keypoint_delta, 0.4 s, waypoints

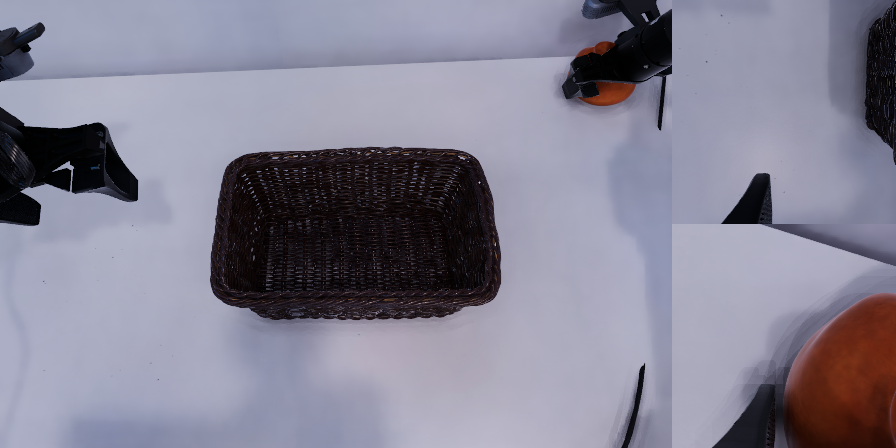R 357 603 583, -16 90 40, 95 2 32, 90. L -240 403 267, 29 94 20, 95 -30 4, 98. Camera 619, -3 86 51, 100 3 0

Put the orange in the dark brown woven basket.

R500500500518499511483497499 L500500500504499500496501500
